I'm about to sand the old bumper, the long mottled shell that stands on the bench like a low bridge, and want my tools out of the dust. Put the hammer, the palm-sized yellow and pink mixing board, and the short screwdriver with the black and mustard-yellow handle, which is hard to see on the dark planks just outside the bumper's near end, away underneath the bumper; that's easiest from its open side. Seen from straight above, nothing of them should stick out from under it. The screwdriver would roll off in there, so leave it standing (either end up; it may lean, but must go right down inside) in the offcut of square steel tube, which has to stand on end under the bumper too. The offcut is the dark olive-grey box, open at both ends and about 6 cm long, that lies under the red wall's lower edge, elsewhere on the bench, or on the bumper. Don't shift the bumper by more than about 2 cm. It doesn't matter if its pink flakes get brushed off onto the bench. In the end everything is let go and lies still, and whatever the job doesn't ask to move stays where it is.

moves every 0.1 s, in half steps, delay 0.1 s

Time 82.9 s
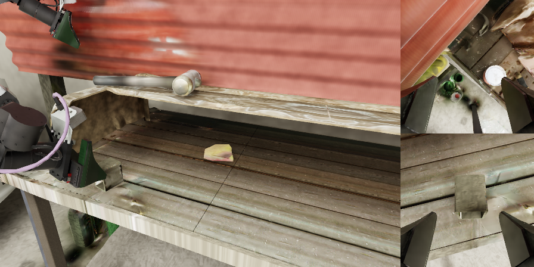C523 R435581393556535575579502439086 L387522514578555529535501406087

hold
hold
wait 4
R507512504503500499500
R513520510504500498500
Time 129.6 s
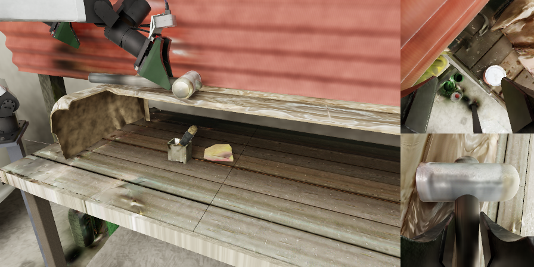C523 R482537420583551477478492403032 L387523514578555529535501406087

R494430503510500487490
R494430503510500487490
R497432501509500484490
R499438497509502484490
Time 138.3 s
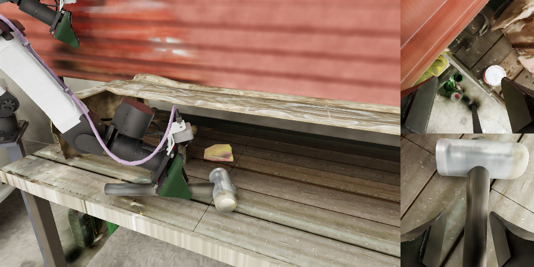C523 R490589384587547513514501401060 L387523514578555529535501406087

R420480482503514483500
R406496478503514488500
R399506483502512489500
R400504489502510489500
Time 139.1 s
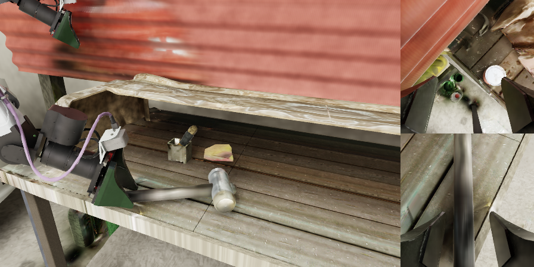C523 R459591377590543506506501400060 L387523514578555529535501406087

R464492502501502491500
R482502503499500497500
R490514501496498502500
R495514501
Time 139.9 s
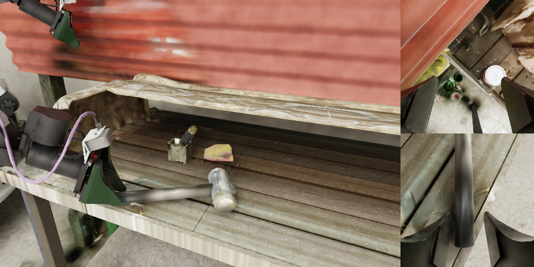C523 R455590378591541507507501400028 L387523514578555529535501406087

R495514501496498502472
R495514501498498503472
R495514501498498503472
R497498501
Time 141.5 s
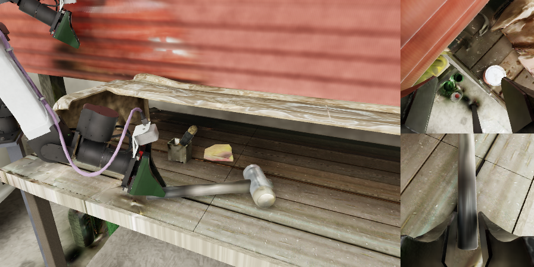C523 R484591384592538506507499400028 L387523514578555529535501406087

R636480521502498476490
R628496519501498482490
R623510516499498486490
R620520516499498490490
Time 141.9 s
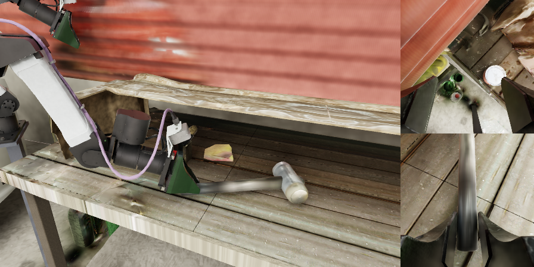C523 R504591388595529506507499400029 L387523514578555529535501406087

R617528517499496495490
R613534517
R607544516496496507490
R603548514496496511490
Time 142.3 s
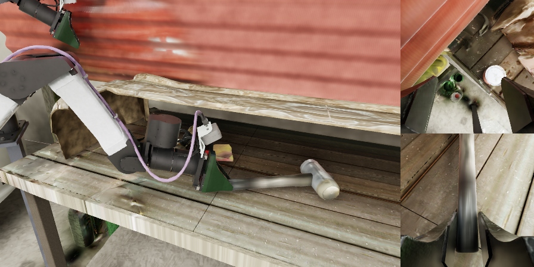C523 R524591391597522506506500400028 L387523514578555529535501406087

R599550513495496513490
R590546513495496513490
R580546509496496514490
R563542507497496512490
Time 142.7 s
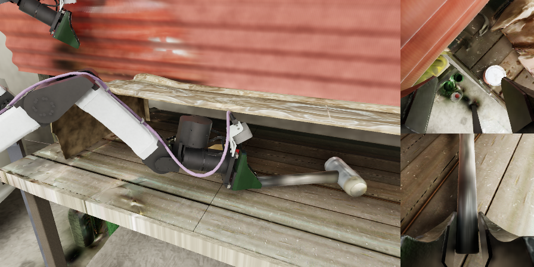C523 R541592395598520506506500400029 L387523514578555529535501406087

R551538504496496511490
R534520506499496506490
R527498506500496500490
R516500505
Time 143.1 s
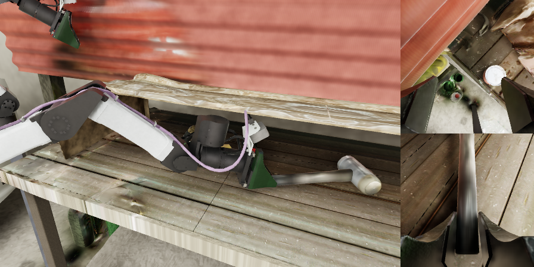C523 R548592396598520506506500400029 L387523514578555529535501406087

R511500504
R510502503
R510502503
R510502503
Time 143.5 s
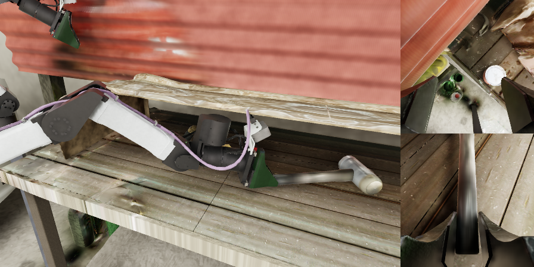C523 R548592396598520506506500400029 L387523514578555529535501406087

R508502502
R506502501
R505502503
R505502503
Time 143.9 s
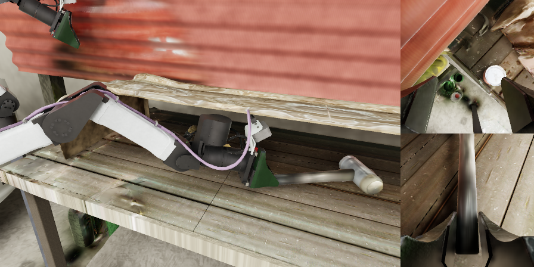C523 R549592396598520506506500400029 L387523514578555529535501406087

R503502502
hold
hold
R500502504
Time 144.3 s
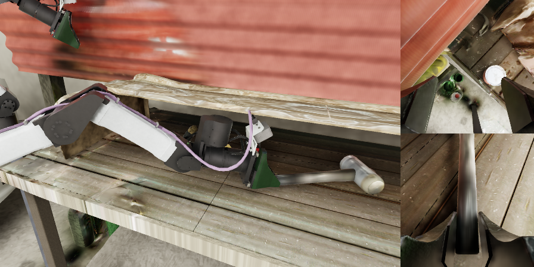C523 R549592396598520507507500400029 L387523514578555529535501406087

R498502503
R500502504
R498502503
R498502503
R498502503
R498502503
R498502503
R498502503
hold
R499502502502500501527
R499502502502500501527
R500502500500500500524
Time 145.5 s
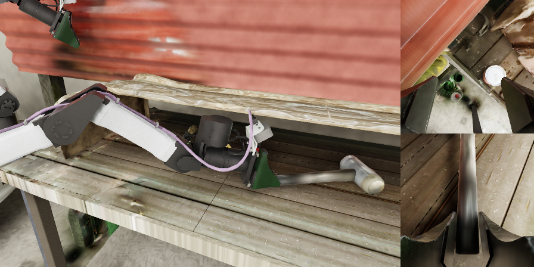C523 R549592397598520509509500400053 L387523514578555529535501406087

R500502493
R500502488499506502500
R500502488499506502500
R502502489499506502500
R491466495502506492500
R482430499504506481500
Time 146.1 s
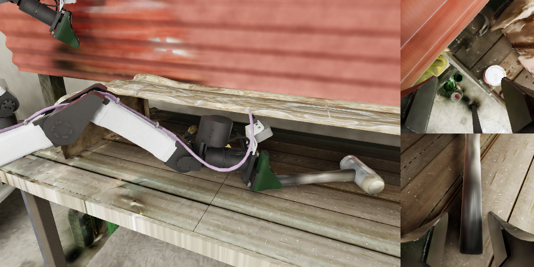C523 R549592397598520510510500401054 L387523514578555529535501406087

R447432492504506481500
R420420486505506480500
R392426479505504484500
R381430475505502484500
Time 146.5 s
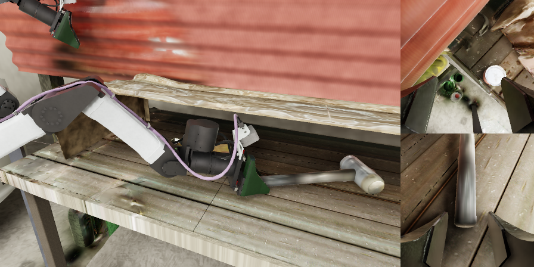C523 R536594393598520508508500400054 L387523514578555529535501406087

R384432472504500486500
R393434473504500486500
R415434476504500486500
R430436478503500488500
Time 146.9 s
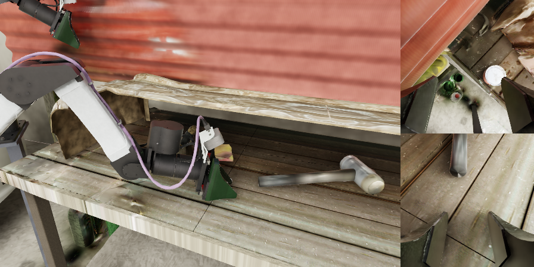C523 R516594389597522508508500400054 L387523514578555529535501406087

R451452485501500491500
R464470491500500496500
R482468494501500494500
R489466498501500494500
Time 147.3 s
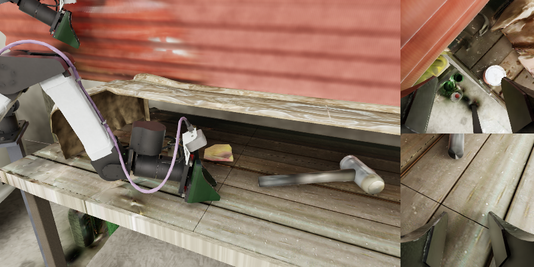C523 R510594388597522508508500400054 L387523514578555529535501406087

R492466498
R492466498
R492466498
R492466498
R496468500501500494500
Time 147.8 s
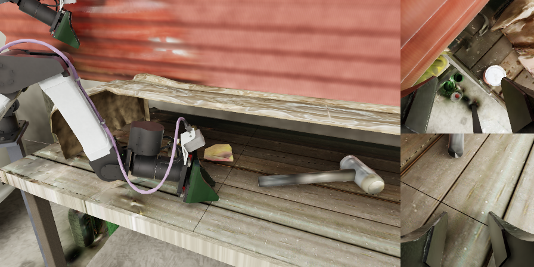C523 R509593387597523508508500400054 L387523514578555529535501406087

R500472500501500494500
R502482501
R500494500
hold
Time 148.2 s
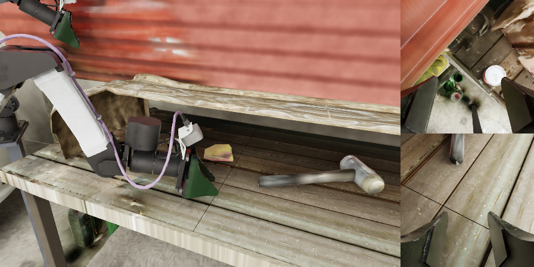C523 R509590387598521508508500400054 L387523514578555529535501406087

hold
hold
hold
hold
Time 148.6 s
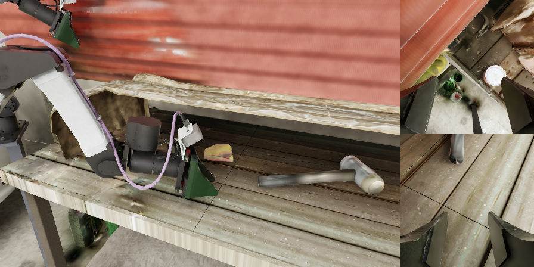C523 R509590387598520508508500400054 L387523514578555529535501406087

hold
hold
hold
hold
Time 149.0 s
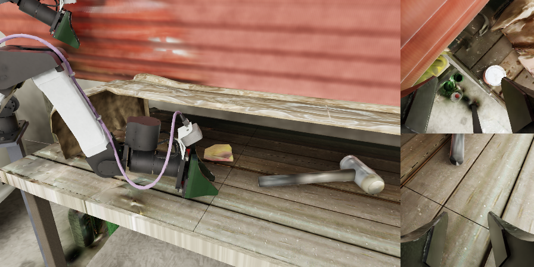C523 R509590387598520508508500400054 L387523514578555529535501406087

hold
hold
hold
hold
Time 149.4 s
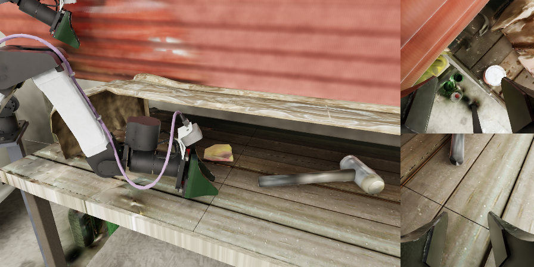C523 R509590387598520508508500400054 L387523514578555529535501406087

hold
hold
hold
hold
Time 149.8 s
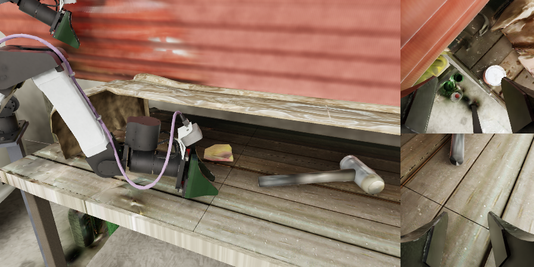C523 R509590387598520508508500400054 L387523514578555529535501406087

hold
hold
hold
hold
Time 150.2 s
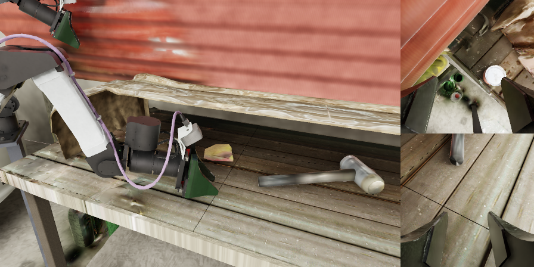C523 R509590387598520508508500400054 L387523514578555529535501406087

done
